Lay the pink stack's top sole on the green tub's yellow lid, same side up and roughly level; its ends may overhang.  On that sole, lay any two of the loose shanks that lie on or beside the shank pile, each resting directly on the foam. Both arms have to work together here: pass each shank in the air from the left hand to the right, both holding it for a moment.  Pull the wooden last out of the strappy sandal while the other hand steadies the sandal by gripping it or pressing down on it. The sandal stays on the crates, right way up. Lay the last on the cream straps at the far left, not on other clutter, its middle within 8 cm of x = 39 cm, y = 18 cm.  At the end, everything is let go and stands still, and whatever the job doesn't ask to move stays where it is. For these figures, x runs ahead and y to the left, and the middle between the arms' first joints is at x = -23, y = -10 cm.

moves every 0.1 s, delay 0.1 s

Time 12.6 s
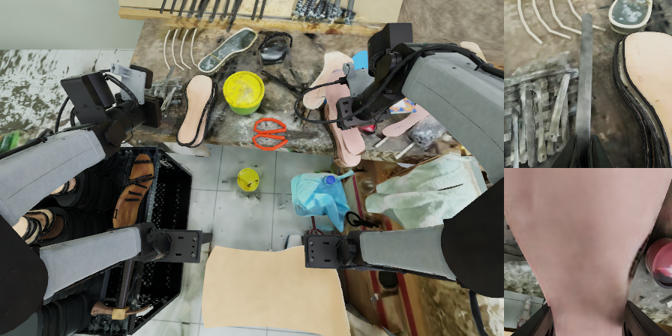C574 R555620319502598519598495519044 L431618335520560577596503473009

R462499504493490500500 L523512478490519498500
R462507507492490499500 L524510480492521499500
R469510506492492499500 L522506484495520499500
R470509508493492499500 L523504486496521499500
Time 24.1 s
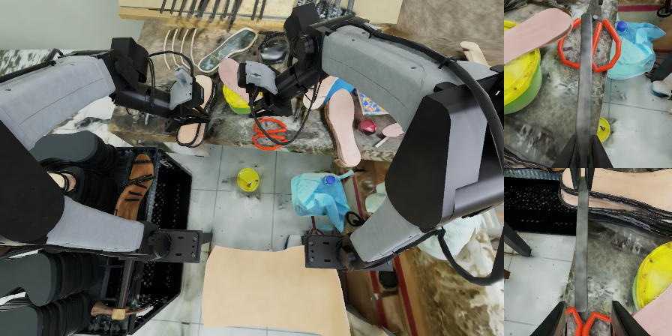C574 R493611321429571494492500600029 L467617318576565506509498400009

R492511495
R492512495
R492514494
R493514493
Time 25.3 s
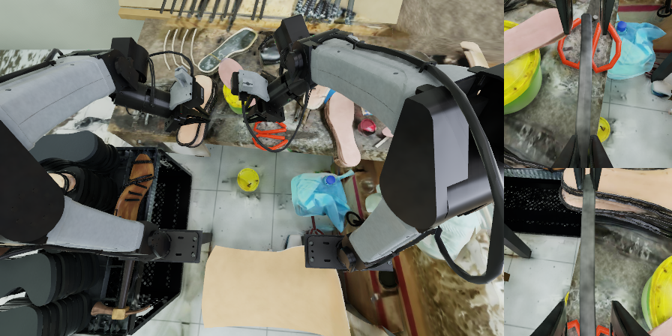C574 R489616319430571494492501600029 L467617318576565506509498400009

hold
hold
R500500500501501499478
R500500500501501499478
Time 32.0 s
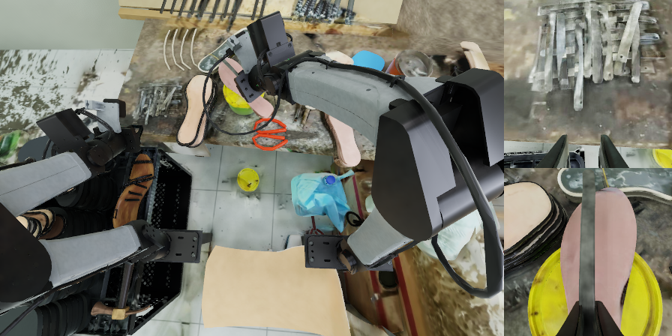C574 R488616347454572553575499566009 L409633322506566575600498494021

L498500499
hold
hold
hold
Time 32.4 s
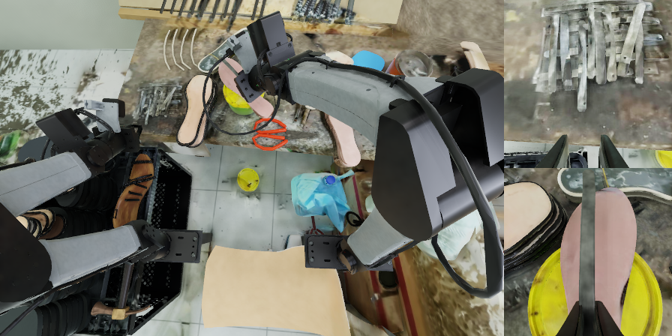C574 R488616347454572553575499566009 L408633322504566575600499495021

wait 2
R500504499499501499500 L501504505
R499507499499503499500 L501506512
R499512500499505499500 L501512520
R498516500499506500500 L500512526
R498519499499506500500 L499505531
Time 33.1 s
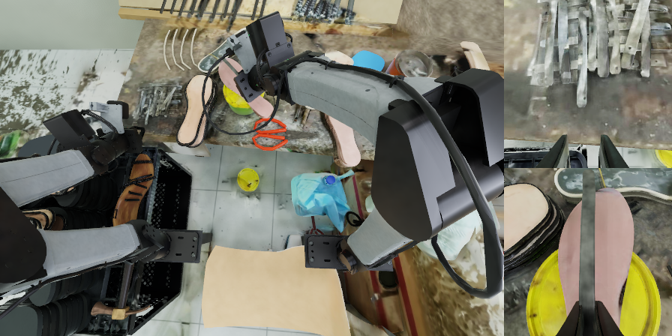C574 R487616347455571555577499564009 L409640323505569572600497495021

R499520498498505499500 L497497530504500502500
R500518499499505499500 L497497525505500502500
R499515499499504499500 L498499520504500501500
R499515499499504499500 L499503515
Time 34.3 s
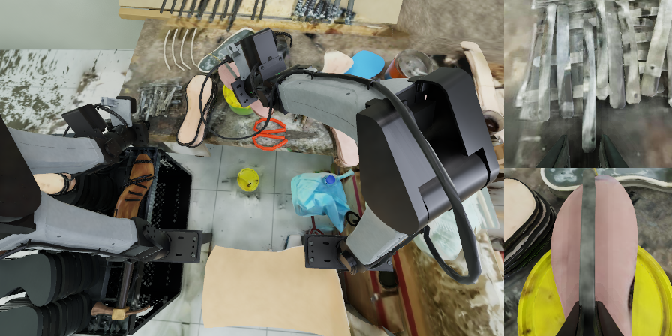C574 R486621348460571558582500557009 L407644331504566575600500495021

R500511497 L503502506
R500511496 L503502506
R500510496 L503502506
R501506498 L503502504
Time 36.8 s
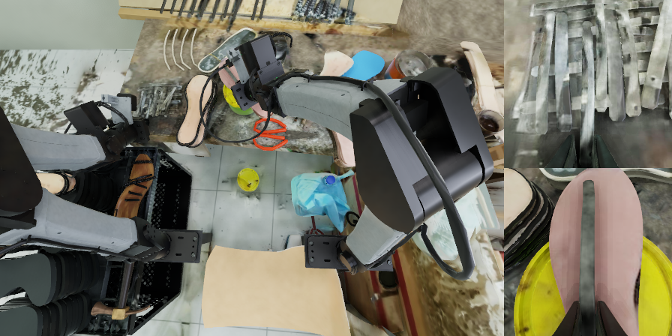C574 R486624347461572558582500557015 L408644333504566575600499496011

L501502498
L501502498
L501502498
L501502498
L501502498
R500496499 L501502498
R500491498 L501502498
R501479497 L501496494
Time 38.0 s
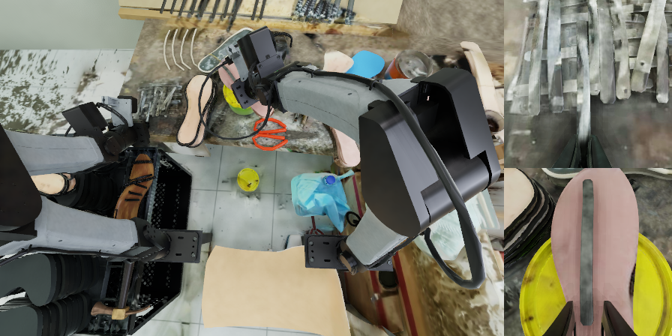C574 R487620346462574555582499557019 L410642329505569572600497496008

R504471485502485502500 L507433498505505502500
R505481481501479502500 L515445502505512501500
R505486477500475502500 L523458502505519501500
R505488472500470502500 L537473499505528501500
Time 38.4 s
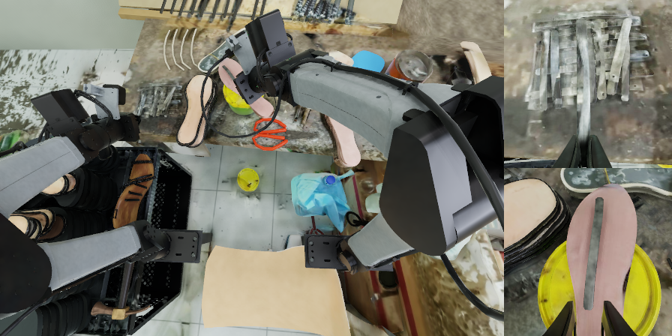C574 R489613343453573550572499569019 L413627325510570571599497489008

R504489468500468501500 L546478498506535501500
R503490465500466502500 L551473500509540501500
R503489463500465502500 L551468503512543500500
R502487463500465503500 L552469503512544500500
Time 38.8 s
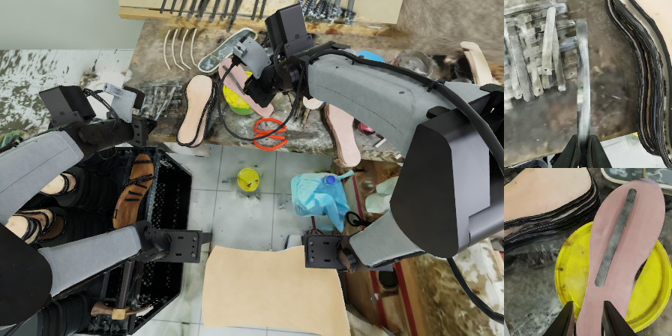C574 R491613338443574536553499585019 L426627322531572562592493462008

R502484465500465503500 L553474501511544499500
R501482468501466504500 L555478498510544498500
R502486467500467504500 L554479496509543497500
R503494468498471503500 L553478496510543497500
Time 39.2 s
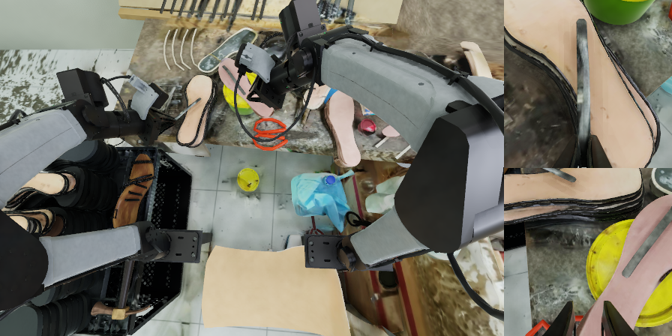C574 R493609330434573517522497598019 L445623320558571541564492423008

R503499469495475503500 L552478496510542496500
R502499472495480503500 L546479496509537496500
R501497476496483503500 L540480496508533495500
R501496480496487504500 L529482497508525495500
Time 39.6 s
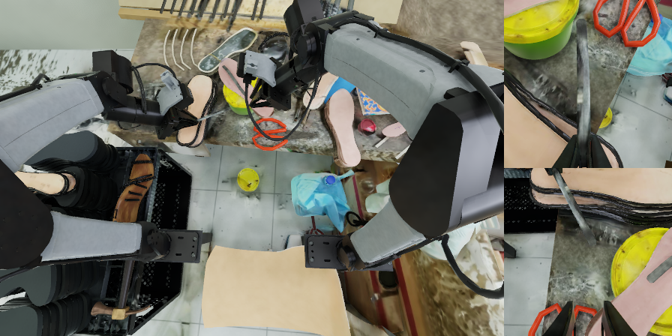C574 R494610325432574502501498600019 L460621318570570516529493405008

R501495484496490504500 L522483499507519495500
R501496487495493504500 L515484500507513495500
R500496488495495503500 L512484503507510494500
R499496489495496503500 L509485506507507494500
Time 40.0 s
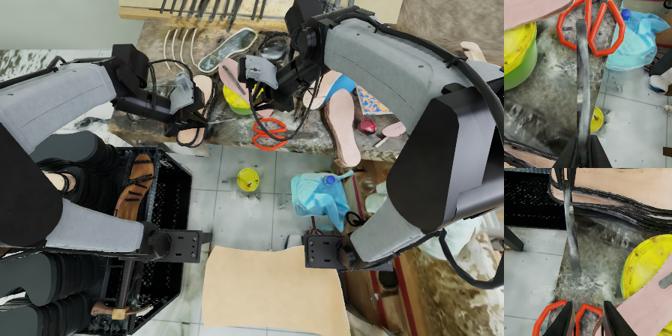C574 R495609323432573498493497600019 L465621316572569505514493401008

R499495490496497503500 L507485508506505494500
R499495491496498504500 L506485508507503495500
R499495492496498504500 L506485509507502495500
R499495492495498504500 L505485509507502495500
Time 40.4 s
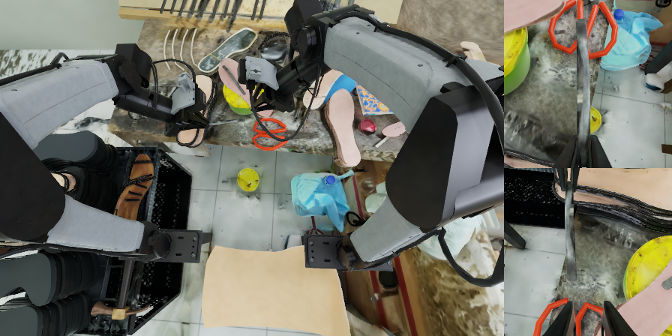C574 R495609323432574497492497600019 L466621315572569503511493401008

R499495492495499504500 L505485509507501495500
R499496494496499503500 L504487508506501495500
R499498496497500502500 L502490506505500496500
R500499497 L501492505504500498500
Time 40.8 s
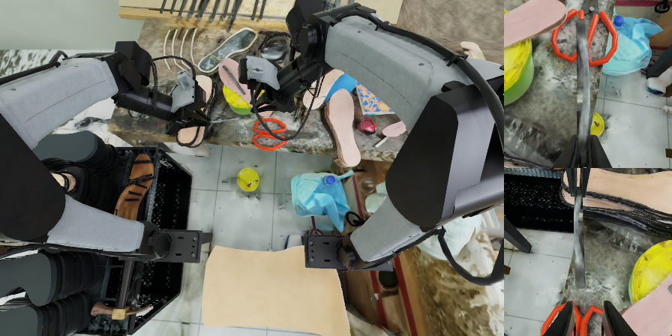C574 R494608321430572493491500600019 L467618316575566504509495401008

L500494505504500499500
L500496504
L499497502
L499498501
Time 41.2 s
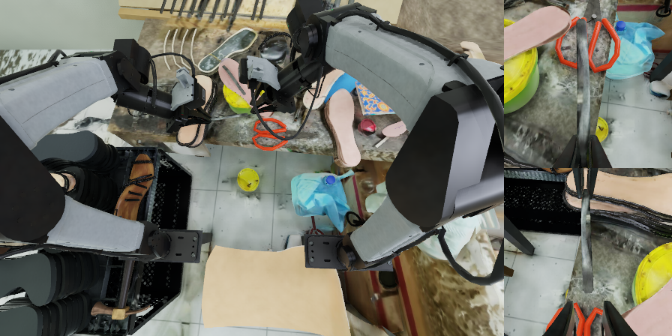C574 R494608320430571493491501600019 L468617317576565505509498400008

hold
hold
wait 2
R494505500500500500509
R488508500500499500509
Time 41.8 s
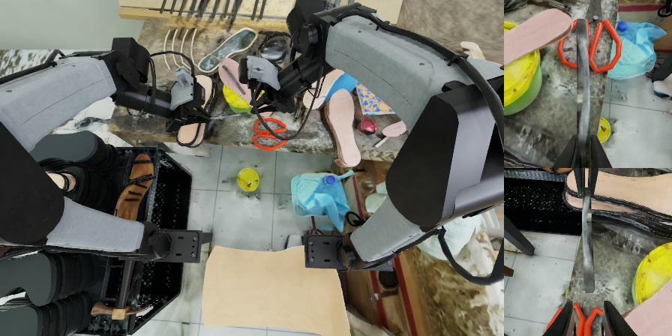C574 R494608320430571493491501600023 L468617318576565506509499400008

R488509500500499499505
R487512499
R487513498
R487514498
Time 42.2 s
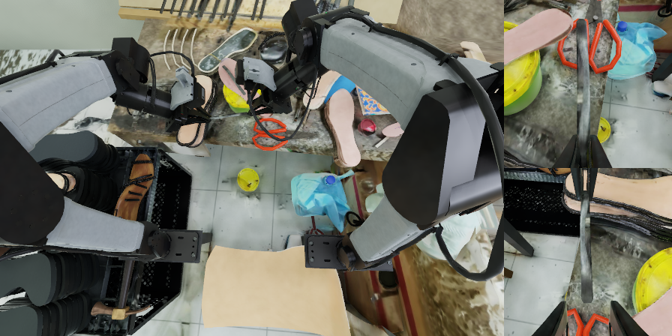C574 R492609321430571493490501600028 L468617318576565506509499400008

R489515498
R490515498
R493514499
R493513499
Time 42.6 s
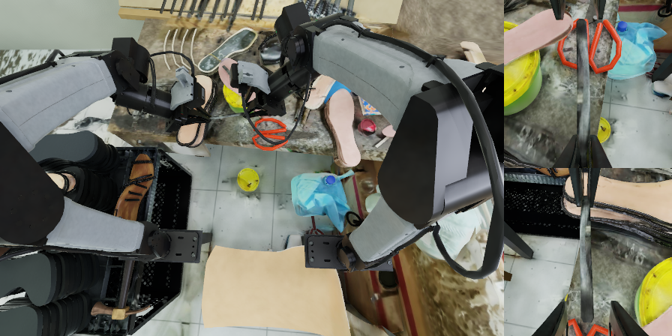C574 R489611320429570492490501599028 L468617318576565506509499400008

R493514498
R494514498
R495512498
R497510499
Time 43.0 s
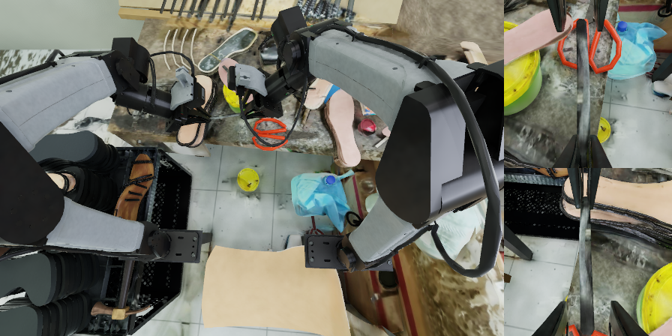C574 R488613320429570492490501600028 L468617318576565506509499400008

R498509499
R498509498
R498509498
R499508498
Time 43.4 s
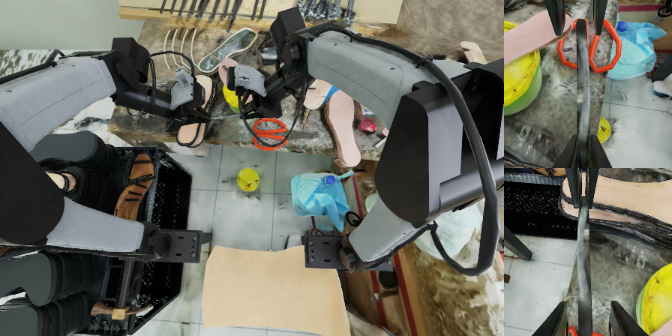C574 R487614320430571492490501600028 L468617318576565506509499400008

R499505499
R500502500
hold
hold
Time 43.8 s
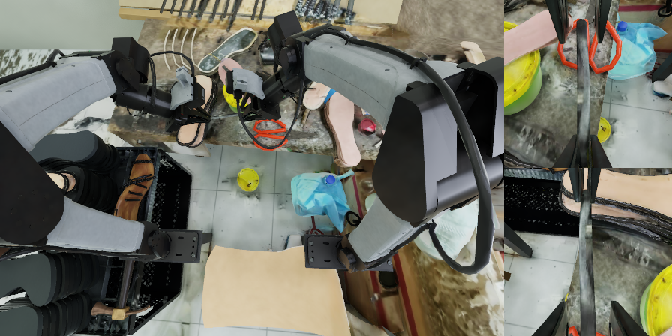C574 R487615320431572492490501600028 L468617318576565506509499400008

R500500499500500501479
R500500499500500501479
R500499499500500501490
R500498500
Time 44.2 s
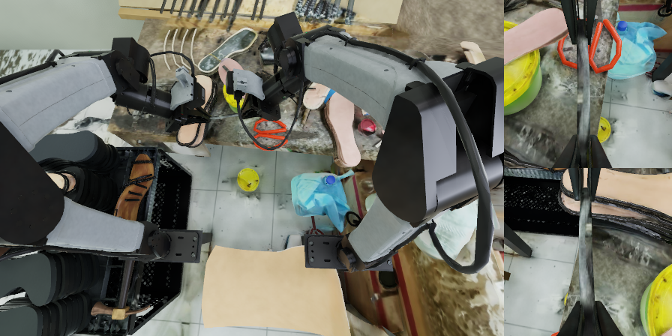C574 R487616320431572492490501600008 L467617318576565506509499400008

hold
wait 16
L500500499499500500540
L500500500499500500540
L501500500500500500534
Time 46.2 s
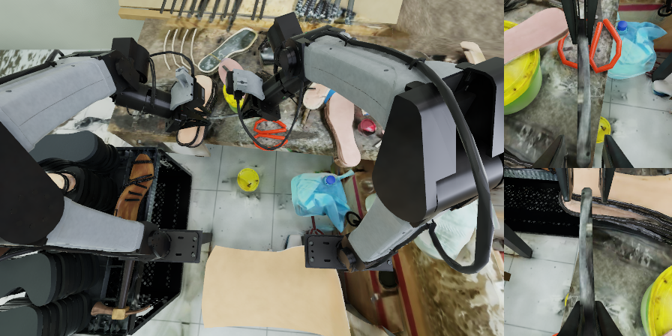C574 R487615320430571492490501600008 L467617317576565506509499400036

L501500500500500500514
L501500500500500500507
hold
hold
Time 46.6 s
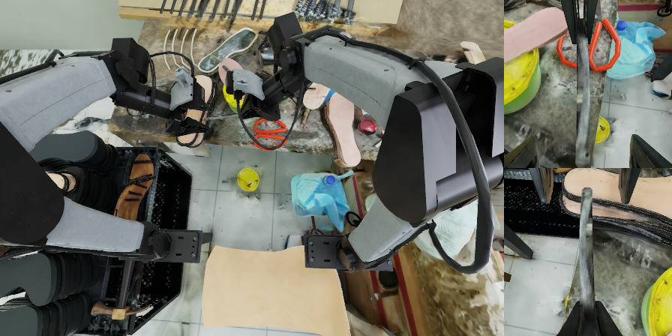C574 R487615320430571492490501599008 L467617317576565506509498400060

hold
L495496500
L489491499500499501500
R508500501 L478487495499493502500
R515500502 L470484490499487504500
R520500506501505499500 L464485483499479507500
R523499509501509499500 L463491475496473509500
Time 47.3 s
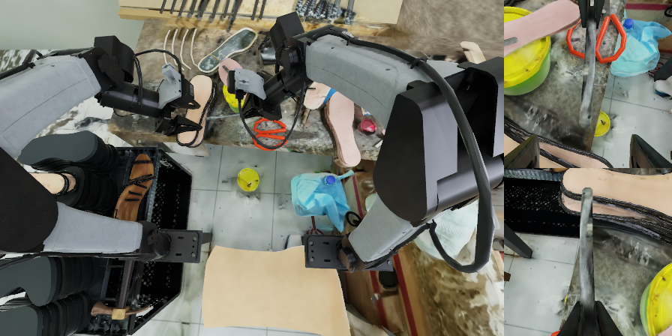C574 R489616320430571493491502600008 L460613317573567513518498402060

R515498514501518500500 L461498473494468511500
R507496521502525500500 L459501476493465512500
R501496529503533499500 L457502479494463512500
R499495537504538499500 L455502480494462512500
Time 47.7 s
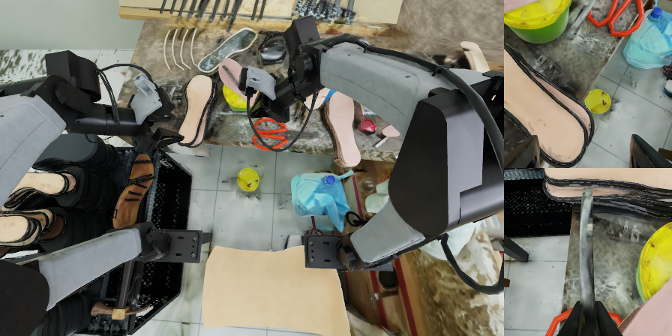C574 R494616323431572505512505599008 L447610306557575533552498414060

R498495541504541499500 L454503479493462512500
R497494542505542500500 L454503478493461512500
R499493544505543500500 L454504475492461511500
R501491544506544500500 L454504473492461511500
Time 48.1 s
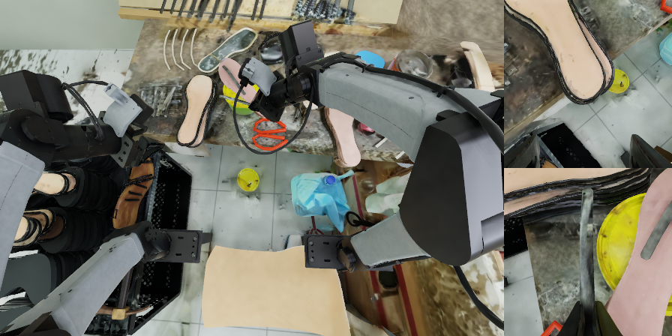C574 R493618330439574529547504588008 L434609300533582547580503440060

R502489542506541500500 L453504473491461511500
R503489538507537500500 L453505472491461511500
R504492533506531500500 L456507472492464511500
R504494530506527500500 L459508472492467511500
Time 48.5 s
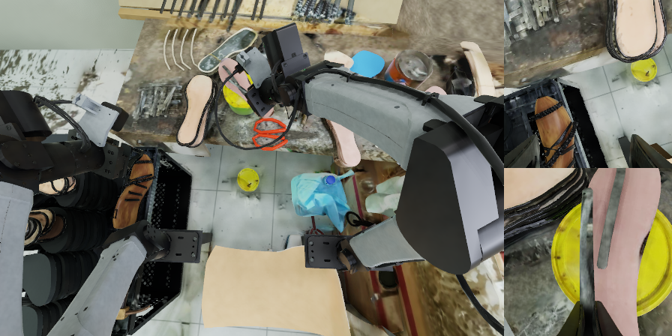C574 R493617337454575547573502568008 L421608292505587549596509473060

R503501526506521500500 L461517464490473511500
R501507524506516500500 L460525456488477511500
R500510521506511500500 L462538447485482511500
R500512517506508500500 L466543443484488511500
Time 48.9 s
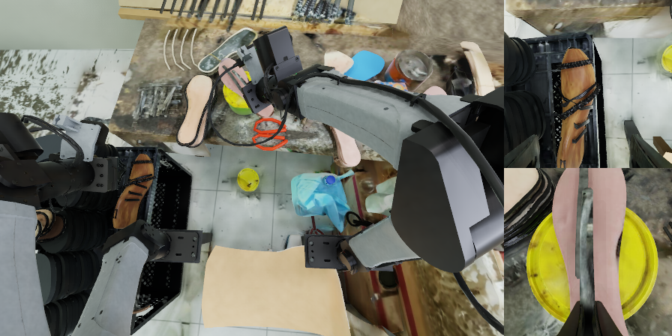C574 R494619341462575554583502556008 L409614279485591538599516500060

R499511513505505500500 L473544452486495510500
R499511511505504500500 L478541462490500509500
R498510510505503499500 L483532478494504508500
R498509510505502499500 L486524488497506508500
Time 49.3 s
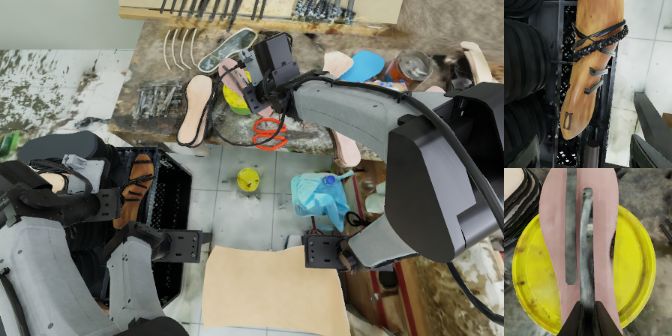C574 R494622342463574556584502554008 L404628263479595525598520507060

R498507510504502499500 L488515496500506507500
R498506509504502499500 L489510499501505507500
R499505509504502499500 L491506501501504505500
R499505508504502499500 L493504503501504504500
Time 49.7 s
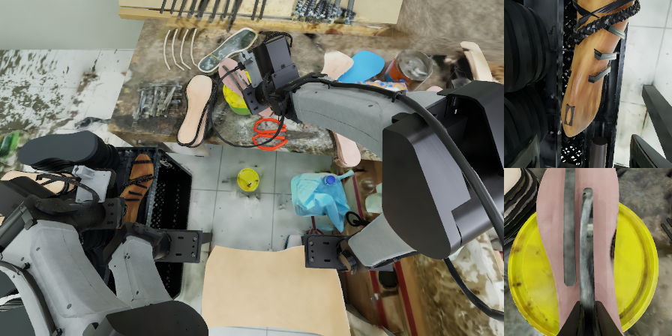C574 R494622342463573557584502554008 L403632261477594524597523504060

R499506508504502499500 L494503503501503503500
R499506508503502499500 L495503503501502503500
R499505508503502499500 L496503502
R499505508503502499500 L497503502
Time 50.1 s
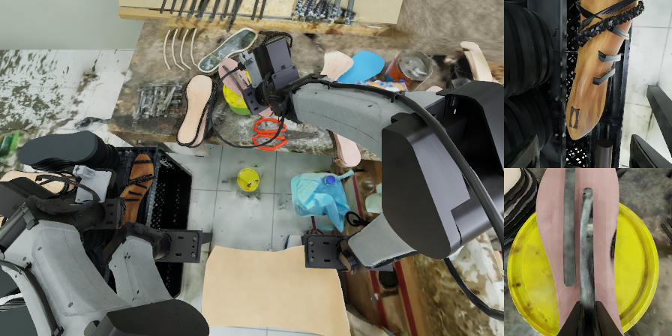C574 R494623342463573557585502553008 L402632262476594524597524503060

R499503507503502499500 L497503502
R499500505503501499500 L497502501
R499498503 L498501501
R500499502
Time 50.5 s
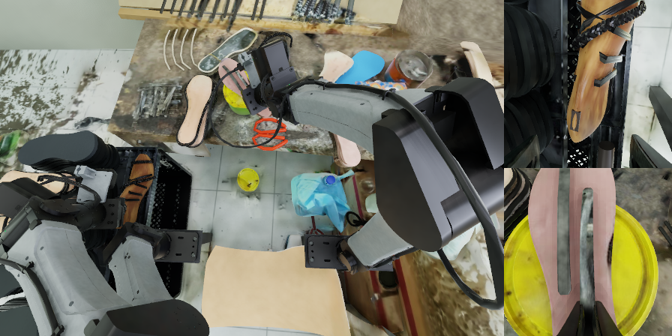C574 R493624344464572559585500552008 L401633262475593525597526502060

hold
hold
hold
hold
R500501499499500500526
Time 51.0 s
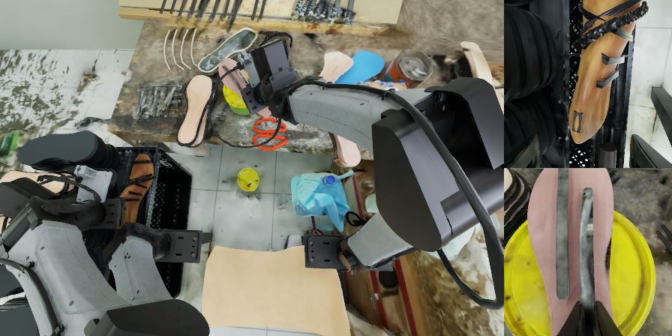C574 R493624344464572560585499552008 L401633262474593525596526502060

R500501499499500500526
R500501499499500500515
hold
hold
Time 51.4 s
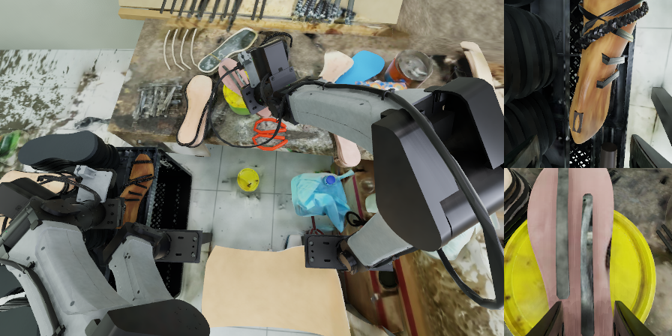C574 R493624344464572560585499552033 L401633262474593525596526502060

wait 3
R501493498
R502486496
R503469492501499500500
R503450489503498501500
R498443485507494503500
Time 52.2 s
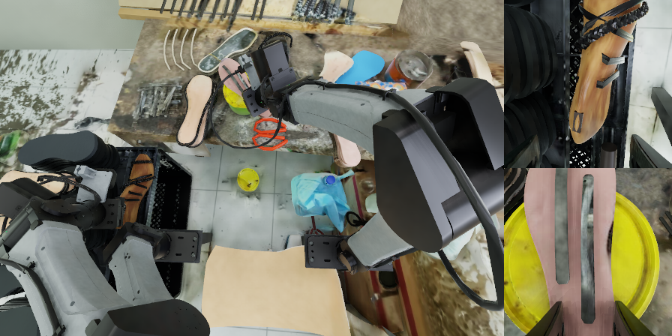C574 R495623341466576556585500552033 L401633262474593525596526502060

R491445482510490505500
R481467473512483506500
R475491463512478506500
R468504455514472506500
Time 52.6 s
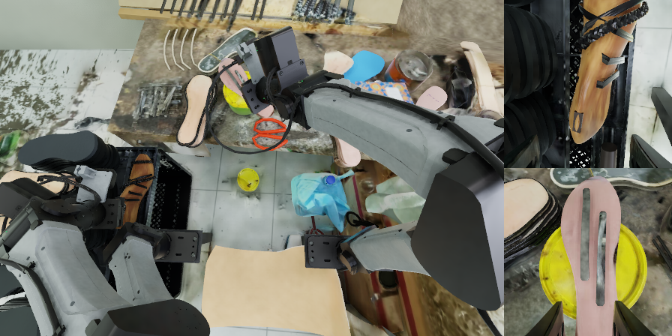C574 R492613334456569558579498561033 L401633262474593525596526502060

R462499455519468509500
R456488457524465513500
R453480459527464515500
R452478460528464516500
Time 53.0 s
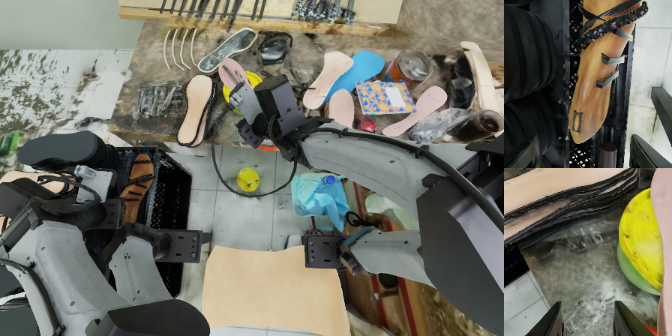C574 R485622318440564548560497580033 L401633262474593525596526502060

R452478458528463517500
R455482457527464516500
R457489456525465515500
R460493459522469513500
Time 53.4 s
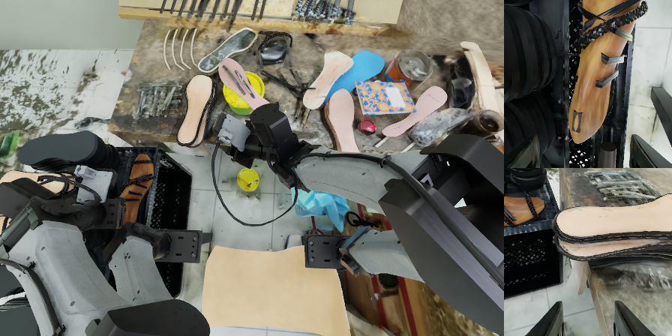C574 R471624302417546531526484595033 L401633262474593525597526502060

R462493463520472513500
R455504471517480511500
R449516476513485510500
R441527483510491508500
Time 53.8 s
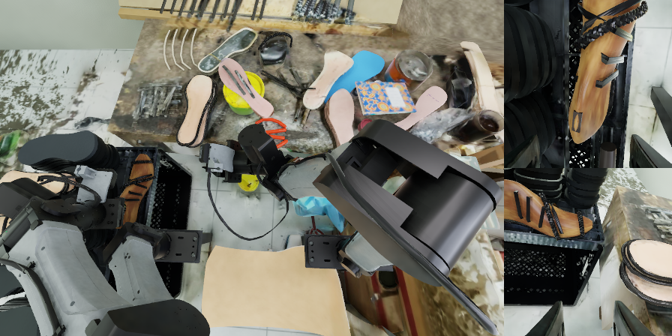C574 R458632290409539513504475597033 L401633262474593525597526502060

R437527493509497508500
R435523500509501509500
R436523502507503509500
R444518505505504508500
